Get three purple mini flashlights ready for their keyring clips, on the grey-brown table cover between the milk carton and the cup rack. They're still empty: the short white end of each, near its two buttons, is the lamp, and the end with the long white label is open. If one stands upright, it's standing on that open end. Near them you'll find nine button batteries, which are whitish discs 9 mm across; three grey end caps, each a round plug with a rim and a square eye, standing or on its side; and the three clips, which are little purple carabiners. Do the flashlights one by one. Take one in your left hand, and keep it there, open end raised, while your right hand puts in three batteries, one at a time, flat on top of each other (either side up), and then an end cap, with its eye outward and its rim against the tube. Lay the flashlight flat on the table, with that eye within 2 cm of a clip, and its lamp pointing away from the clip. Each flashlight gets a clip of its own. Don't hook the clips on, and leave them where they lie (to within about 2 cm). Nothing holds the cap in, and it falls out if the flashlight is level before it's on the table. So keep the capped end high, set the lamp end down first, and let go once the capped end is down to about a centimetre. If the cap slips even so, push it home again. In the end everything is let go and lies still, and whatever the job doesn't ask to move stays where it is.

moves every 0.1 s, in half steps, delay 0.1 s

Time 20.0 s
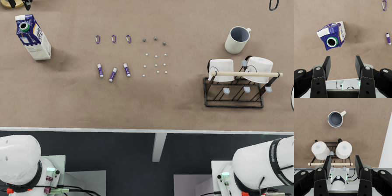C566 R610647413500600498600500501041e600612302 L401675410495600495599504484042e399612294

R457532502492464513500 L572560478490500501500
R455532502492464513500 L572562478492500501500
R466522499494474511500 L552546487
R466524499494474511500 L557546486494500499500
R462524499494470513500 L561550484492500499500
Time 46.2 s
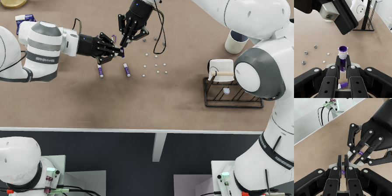C566 R482701392454569444425503566008e578627333 L482716395591540505505500400012e402613302

R481510505498502514493
R481510505498502514493
R479508507498502514493
R479508509500502514493
R479504509500502514493
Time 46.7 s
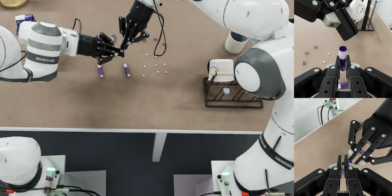C566 R483703392454569444425504566008e578627333 L482716395591540505505500400012e402613302

R479500509500502514493
R479498509498500514493
R479496509498500514493
R479496509498500514493
R479496509498500514493
R480498509498502512493
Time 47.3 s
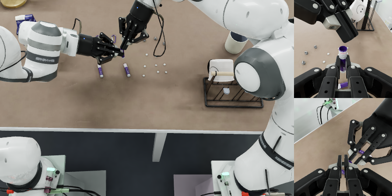C566 R482704392453568444425503566008e578627333 L482716395591540505505500400012e402613302

R487502508499502510493
R491502507
R497502504
hold
R500496502
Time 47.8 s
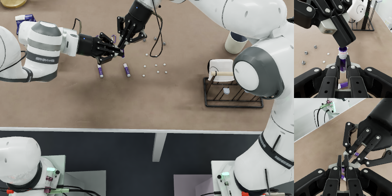C566 R480704393449565444426500567008e578628334 L482716395591540505505500400012e402613302

R500496500
hold
hold
hold
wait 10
R502498500500500498522
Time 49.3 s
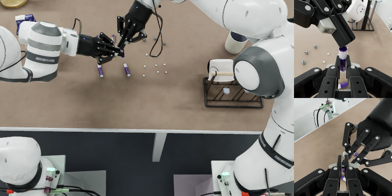C566 R480704393449565444426499567008e578628335 L482716395591540505505500400012e402613302

R502498500500500498522
R502500500500500498522
R502500498500500498510
hold
hold
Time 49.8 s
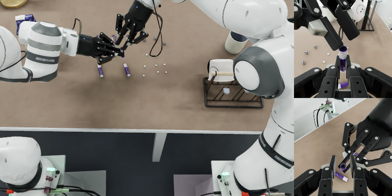C566 R480704393449565444426499567030e579628335 L482716395591540505505500400012e402613302

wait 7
R513498510
R525496524
R549502537
R570510548
R570514546
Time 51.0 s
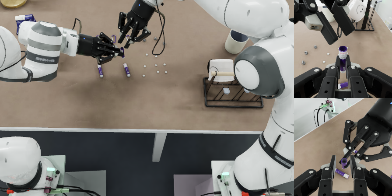C566 R483703396449565444427500568030e579628335 L482716395591540505505500400012e402613302

R574532535
R572548522502494502500
R575564511502492502500
R556558504502492502500
R559560500501492504500
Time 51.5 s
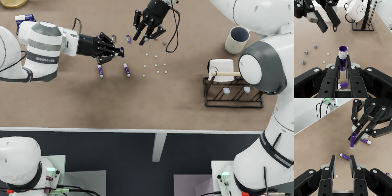C566 R497708401449566445427502569030e583628336 L482716395591540505505500400012e402613302

R563562501503494505500
R572570502504494503500
R562558503504496503500
R562560503504496503500
R564562503506496503500
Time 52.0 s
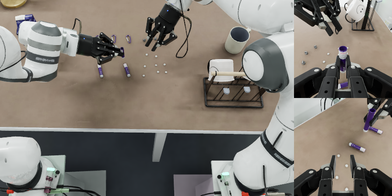C566 R508717401449565443427502568030e586628337 L482716395591540505505500400012e402613302

R572570502506496503500
R558558502506496503500
R552568501506496503500
R544574502506494503500
R536570501506494503500
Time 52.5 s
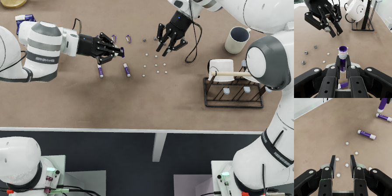C566 R519726401449565444427502569030e588628338 L482716395591540505505500400012e402613302

R522572501504494503500
R510570503504494503500
R503568505504494503500
R501554506504494503500
R501548506506494503500
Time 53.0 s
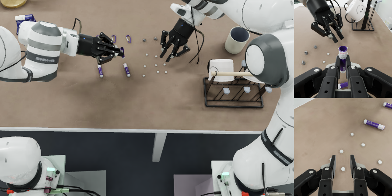C566 R522736400449565444427502569030e589630340 L482716395591540505505500400012e402613302

R499544506506494503500
R499540504506494503500
R500540502504494503500
R500536502504494503500
R500536502504494503500
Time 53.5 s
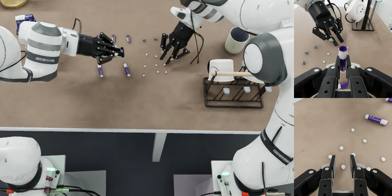C566 R522740400449565444427502569030e589631342 L482716395591540505505500400012e402613302

R500538502506494503500
R502540502506494503500
R500536502506494503500
R500530502504494503500
R499524504504494503500
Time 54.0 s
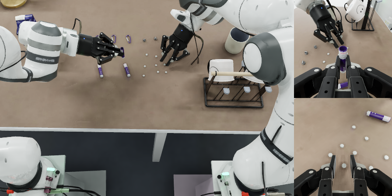C566 R522743400449565444427502569030e588632342 L482716395591540505505500400012e402613302

R497522504504494503500
R499522504504494503500
R499522504506494503500
R497520504504494503500
R497514504
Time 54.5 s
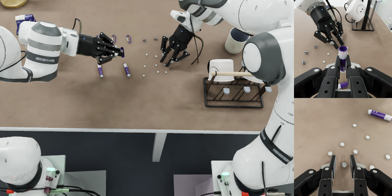C566 R523744400449566444426501568030e588633343 L482716395591540505505500400012e402613302

R497506504
R499500506
R499498506
R499498506
R499498504
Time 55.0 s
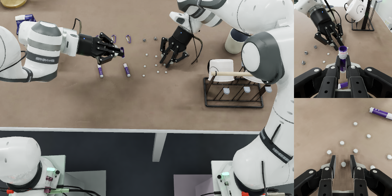C566 R522746400450566444425500567030e588634344 L482716395591540505505500400012e402613302

hold
hold
hold
hold
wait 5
R502498498500500500471
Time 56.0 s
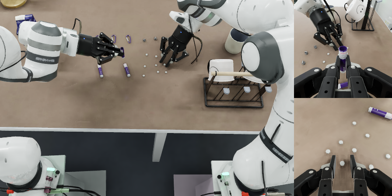C566 R522746401450566444425500567030e588634344 L482716395591540505505500400012e402613302

R500498500500500500471
R500498500500500500472
R500498500500500500488
R500498500500500500493
R500498500500500500493
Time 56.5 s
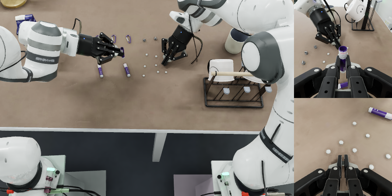C566 R522746400450566444425500567008e588634344 L482716395591540505505500400012e402613302

R500498500500500500493
hold
R498484500
R496468499
R478436501
R462408501
R437386501
R421374499
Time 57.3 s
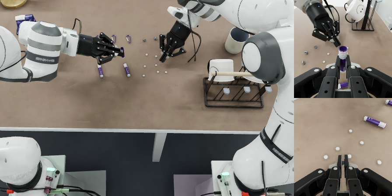C566 R519738401450565443424499565008e588633343 L482716395591540505505500400012e402613302

R409374499
R403378498
R399382498
R399384500
R399384502
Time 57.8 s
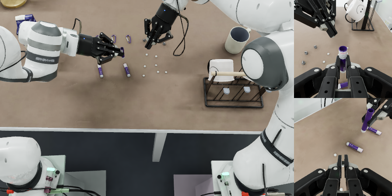C566 R503716402451566443424499565008e585630339 L482716395591540505505500400012e402613302

R396382504498506502493
R413394490496506501493
R427410476495504503493
R437446463495504503493
R442474453495504503493
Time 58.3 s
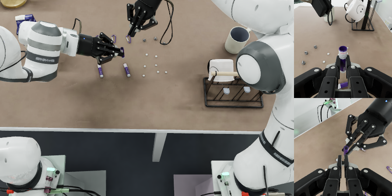C566 R489697401452568444424500565008e581630337 L482716395591540505505500400012e402613302

R448498452495506503493
R454512455495506503493
R466512467495508503493
R477516475497508506493
R482516481497510506493
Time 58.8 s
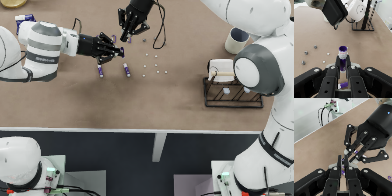C566 R483698395453567443423501564008e579629337 L482716395591540505505500400012e402613302

R484510486497510506493
R484510486499508506493
R486510486499506506493
R486510488499506506493
R486512488499506506493
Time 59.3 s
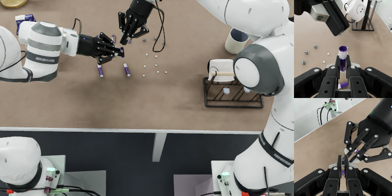C566 R482701395453567443424502565008e579629337 L482716395591540505505500400012e402613302

R486512488499506508493
R483512490501504508493
R483510490501504508493
R483506490501504508493
R483502490499504508493
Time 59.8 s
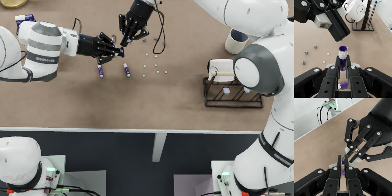C566 R482704395453567443424502565008e579629337 L482716395591540505505500400012e402613302

R483500492499504508493
R483498492501504508493
R483498492501504508493
R487500492501504506493
R495500491
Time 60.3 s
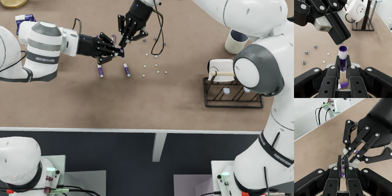C566 R481704394451566443425501566008e579629336 L482716395591540505505500400012e402613302

R501496494
R505494497
R504494499
R502496498
hold
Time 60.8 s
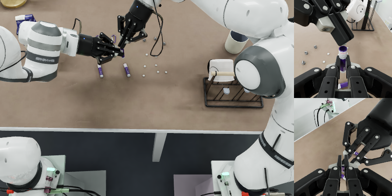C566 R480703393449566444426499567008e579628335 L482716395591540505505500400012e402613302

hold
R498504502
R498504502
R497502504
R497502504
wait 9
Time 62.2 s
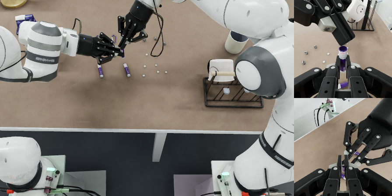C566 R481704393449566444426500567008e579628334 L482716395591540505505500400012e402613302

R498498502
R498496502
hold
hold
hold
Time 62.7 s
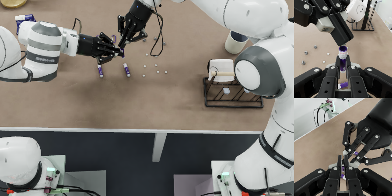C566 R480704394449566444426499567008e579628335 L482716395591540505505500400012e402613302

hold
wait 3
R500500498498500500522
R500500498498500500522
R500500498498500500522
R500498498498500500511
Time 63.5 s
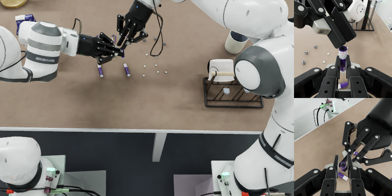C566 R480704393449566444426499567024e579628335 L482716395591540505505500400012e402613302

R500498500
hold
hold
hold
hold
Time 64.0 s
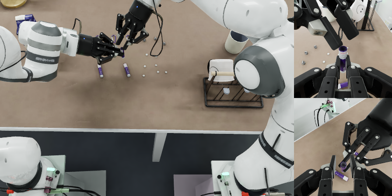C566 R480704393449565444425500567030e579628335 L482716395591540505505500400012e402613302

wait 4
R511496510
R521494521
R548498535
R569506544500498500500
R561510537
R566528519504494499500
R570546504506490499500
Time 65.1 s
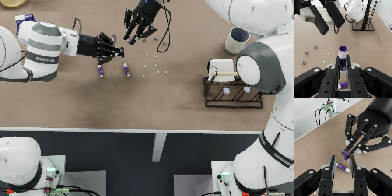C566 R488703399448564443427501568030e581629337 L482716395591540505505500400012e402613302

R572556492506488499500
R583566481507488497500
R592572477507488497500
R595572473509488495500
R599570470509486495500
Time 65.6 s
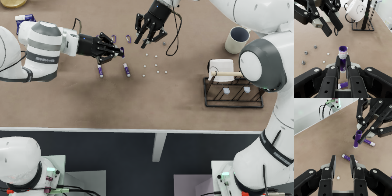C566 R498711399448562441425501566030e584630338 L482716395591540505505500400012e402613302

R600568466509486495500
R600566466511488493500
R600566464511488493500
R600566464511488493500
R592562466513488494500
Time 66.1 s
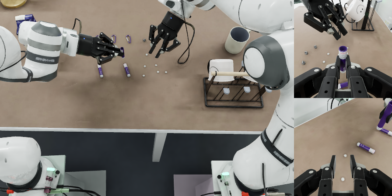C566 R512723396451561438422501563030e587629339 L482716395591540505505500400012e402613302

R577568468513490496500
R563570470513490496500
R550558473511492493500
R537556479511492493500
R531552484511492493500
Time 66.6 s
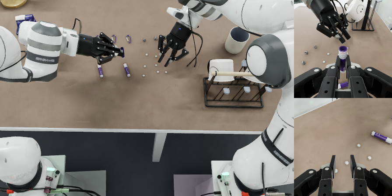C566 R520734393452562438421501562030e589629339 L482716395591540505505500400012e402613302

R526552488511490495500
R524542489509490495500
R521542491509490495500
R521540493509490495500
R521540493511490495500
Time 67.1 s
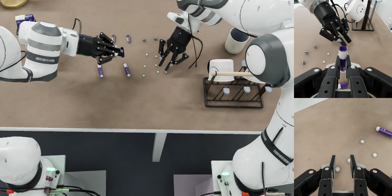C566 R521739392452562438421501562030e589630340 L482716395591540505505500400012e402613302

R521538491511490495500
R522538489509490495500
R524538489509490495500
R524536489509490495500
R522532489509490495500
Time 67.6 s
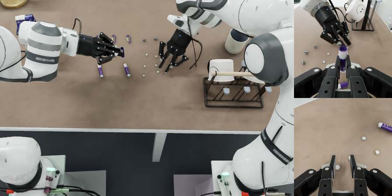C566 R521742392452562438421501562030e589631342 L482716395591540505505500400012e402613302

R522526489509490495500
R521522491511490495500
R521520491511490495500
R521518491511492495500
R518514490509494495500
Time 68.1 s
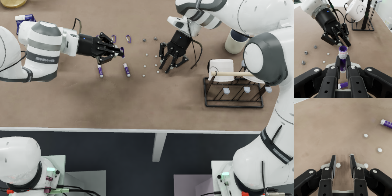C566 R522745392453563438420500561030e589632342 L482716395591540505505500400012e402613302

R513506492505496497500
R509500491
R509500493
R509500493
R507500495
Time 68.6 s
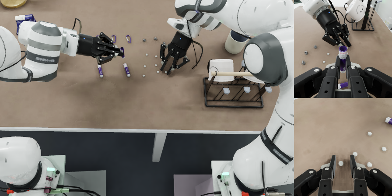C566 R523746391455565438419500559030e588632342 L482716395591540505505500400012e402613302

R505500497
hold
hold
hold
hold
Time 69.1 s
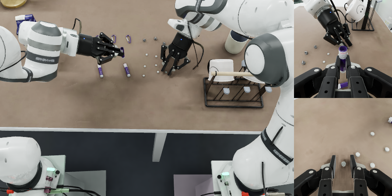C566 R524746390456565439419500559030e589631341 L482716395591540505505500400012e402613302

R500500502500500500471
R500500500500500500471
R500500500500500500472
R500500500500500500488
R500500500500500500493
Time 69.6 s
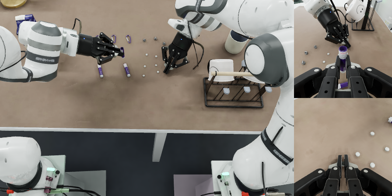C566 R524746390456566439419500559008e588630340 L482716395591540505505500400012e402613302

R500500500500500500493
R500500500500500500493
hold
R498484502
R494468501
R475434509
R454400514500504500493
R426376522498508500493
R403362529498514500493
R388360533496516501493
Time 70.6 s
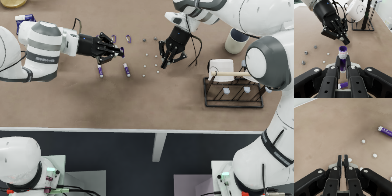C566 R519736392456567440419499559008e587628337 L482716395591540505505500400012e402613302

R382364534493518505493
R382366536491516505493
R384368536491516507493
R384368538491512507493
R384370538489508507493
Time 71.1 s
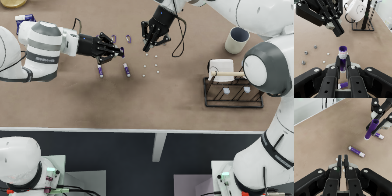C566 R501713398453569445423499564008e584626334 L482716395591540505505500400012e402613302

R400384518489506507493
R417402498487506506493
R432440480487504506493
R438466467487504506493
R446490466487504506493
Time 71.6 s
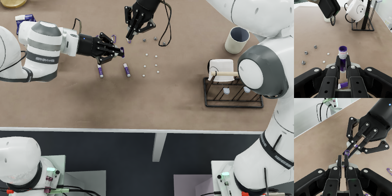C566 R487697398453570446424498565008e581627334 L482716395591540505505500400012e402613302

R452502471489506507493
R464502483489508507493
R473508490491508507493
R478508495491508507493
R480504497491508507493
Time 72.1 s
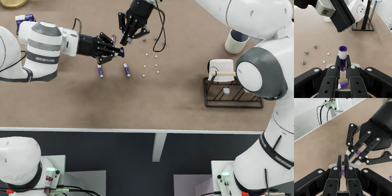C566 R483700393453569445424500565008e579627333 L482716395591540505505500400012e402613302

R480502497491506507493
R480502499493506507493
R480502501493504509493
R478504501493504509493
R478504501493504509493
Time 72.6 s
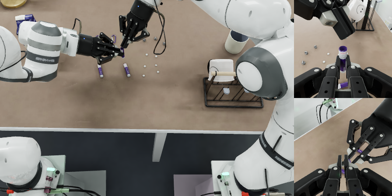C566 R483703393453569445424501565008e579627333 L482716395591540505505500400012e402613302

R477504503493504509493
R477502503493504509493
R477496503495502509493
R477492503495502509493
R477490503495502509493
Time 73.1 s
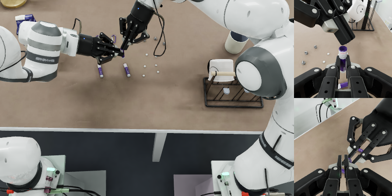C566 R483705393453569445425501566008e579627334 L482716395591540505505500400012e402613302

R479490503495504509493
R479490503495504509493
R483490504495502509493
R490494503495502507493
R493494505
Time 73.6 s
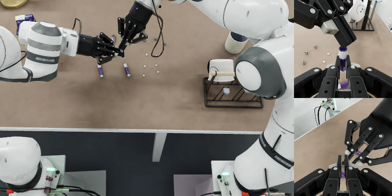C566 R481705392451567444425500566008e579628334 L482716395591540505505500400012e402613302

R497496506
R499496506
R499496504
R500496502
hold
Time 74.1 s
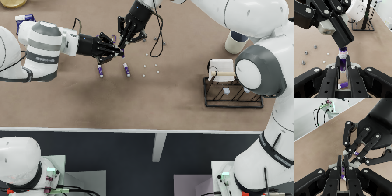C566 R480704393449565444426499567008e579628335 L482716395591540505505500400012e402613302

hold
hold
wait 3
R500500498500498498522
R500500498500498498522
R500500500500500498522
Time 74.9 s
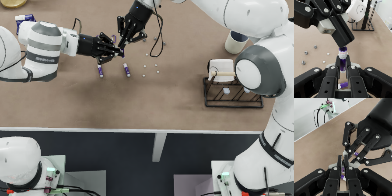C566 R480704393449565444426499567013e579628335 L482716395591540505505500400012e402613302

R500502500500500498511
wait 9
R512498514
R525496526
R544500543
R563504557
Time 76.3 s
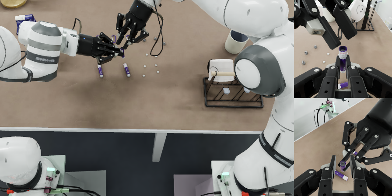C566 R481704395449565444426500567030e579629336 L482716395591540505505500400012e402613302

R565508558
R567522558
R567536556
R567546554501494504500
R569552552501494504500
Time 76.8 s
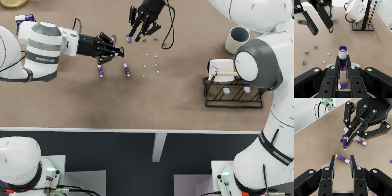C566 R493707405449566444427502568030e582632341 L482716395591540505505500400012e402613302

R570552550501494504500
R572552551503494505500
R552534536503494505500
R552534536503494505500
R555536538504494503500
